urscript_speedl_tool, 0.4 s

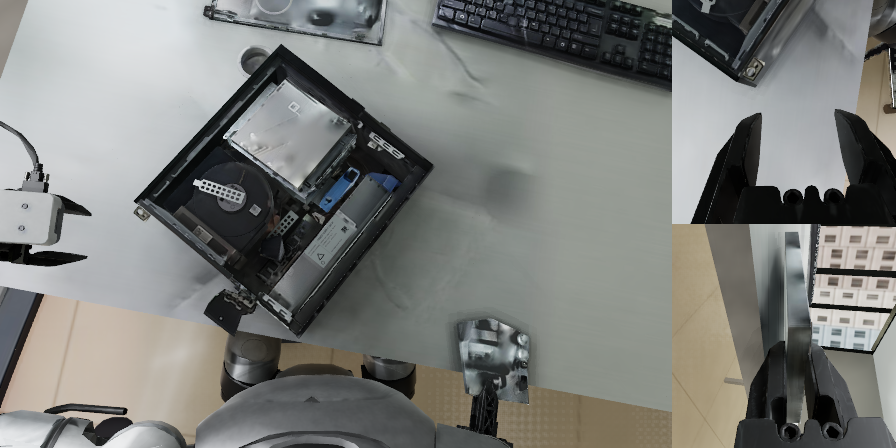R 267 685 -120, 25 18 95, 5 -98 17, 11. L -274 554 84, 53 85 0, -1 0 -100, 49. Camera 709, 6 98 18, 100 -6 0

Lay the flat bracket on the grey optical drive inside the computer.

speedl(in_tool([0.001, 0.068, 0.005, 0.01, 0.01, 0.00]), a=5) # right
rq_move(255) # right
speedl(in_tool([0.000, 0.000, 0.000, 0.00, 0.00, 0.00]), a=5) # left
rq_move(106) # left
